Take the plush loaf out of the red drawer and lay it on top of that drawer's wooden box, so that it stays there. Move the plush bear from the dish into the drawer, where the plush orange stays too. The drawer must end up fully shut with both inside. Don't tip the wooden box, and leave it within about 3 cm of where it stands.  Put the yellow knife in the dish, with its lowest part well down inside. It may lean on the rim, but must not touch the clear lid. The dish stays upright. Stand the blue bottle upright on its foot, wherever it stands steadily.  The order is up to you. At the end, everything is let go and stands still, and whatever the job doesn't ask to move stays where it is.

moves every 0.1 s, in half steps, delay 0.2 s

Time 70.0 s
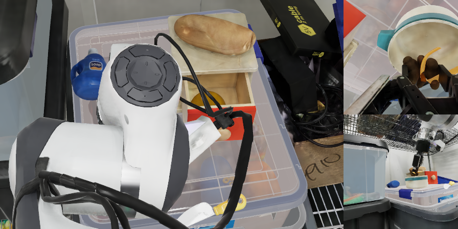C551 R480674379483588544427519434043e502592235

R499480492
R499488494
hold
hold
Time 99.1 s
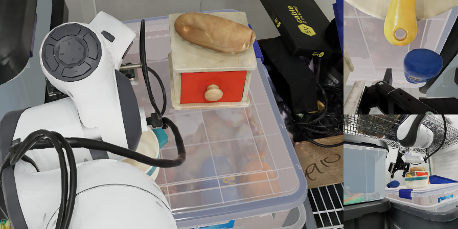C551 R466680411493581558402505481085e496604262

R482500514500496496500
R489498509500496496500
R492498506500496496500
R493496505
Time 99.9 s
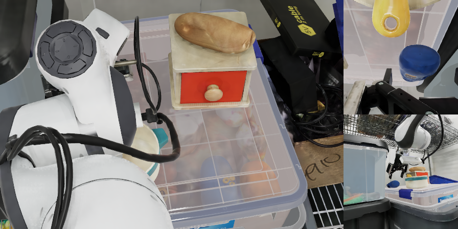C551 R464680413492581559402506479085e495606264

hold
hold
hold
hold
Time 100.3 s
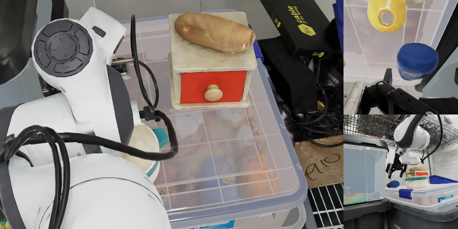C551 R463680414492581559403507478085e495606265

hold
hold
hold
R502518510498504501500
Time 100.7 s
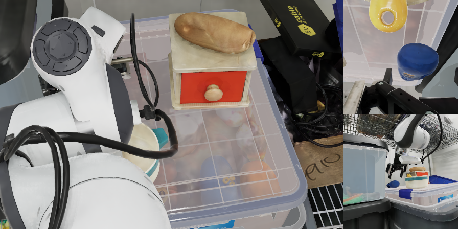C551 R463680413493581558403507478085e495606265

R502536521
R500548530
R499554538
R497552543
R495546545
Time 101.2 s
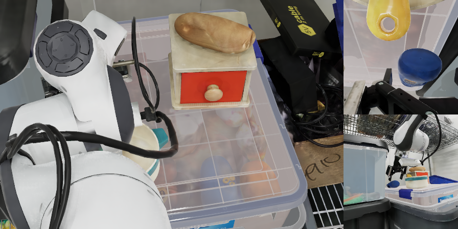C551 R463686415494582557403508478085e494609268

R496528536
R497514528505504502500
R497502519505504502500
R497494512505504502500
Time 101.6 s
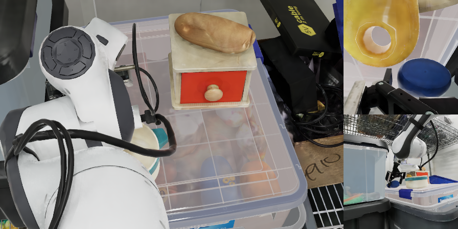C551 R463692419494583556403508478085e493613272

R498492510503504503460
R499494507503504503460
R498498505503502503460
R500502504503502501460
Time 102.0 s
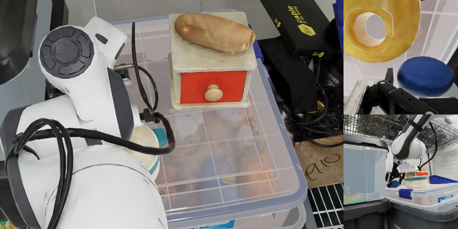C551 R463692420494582557402508479073e493614273

R499502503503500501460
R500502500500500500460
hold
hold
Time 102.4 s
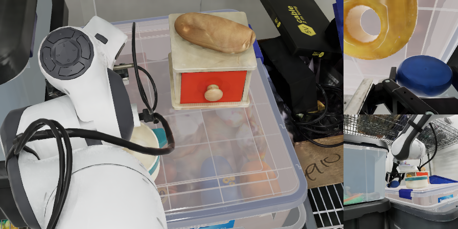C551 R463692421494581558402507480073e493614273

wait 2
R502476495500500500490
R504450494503500501490
R511416491509500501490
R522388486512500502490
R531382480513500501490
R535390476513500501490
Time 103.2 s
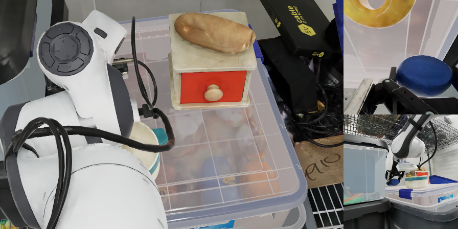C551 R463684422494579561402507480073e494612272

R528430473508498499490
R519466472
R511492476
R508500479
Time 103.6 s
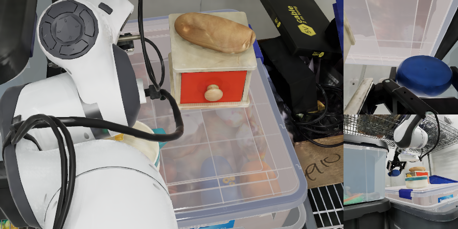C551 R466670422494575566402508482073e495608267

R507500482
R506494484
R505492487
R501492491
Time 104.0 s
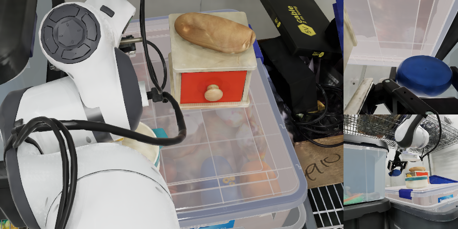C551 R467671421494575565402508482073e495607266

R498496494
R496500500
R496502502
R498504505
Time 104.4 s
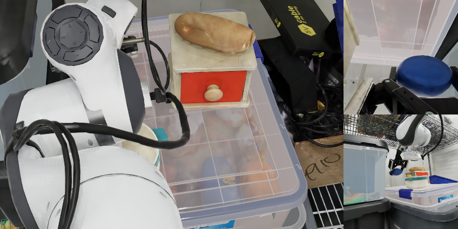C551 R468670419494575566402509480073e496606264

R500502504
R500502504
R500502504
R500502504
R500502504
R500502504
R519494483500494500490
R537488460500486500490
R538488457498486501490
R549480438498484501490
